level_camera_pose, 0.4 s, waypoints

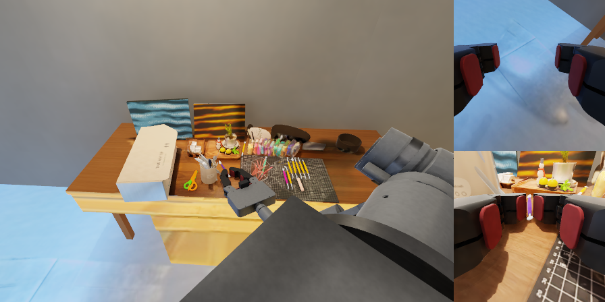R 3 767 778, -41 21 89, 91 1 42, 15. L -728 852 121, -50 68 53, 72 -2 70, 106. Base. Head -43 39. Camera 789, 0 63 78, 100 0 0
R501692444459521589591501542015 L318713280450568553572498570106 B500500500 E500500

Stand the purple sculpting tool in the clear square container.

R501692444458520589591501542019 E503500
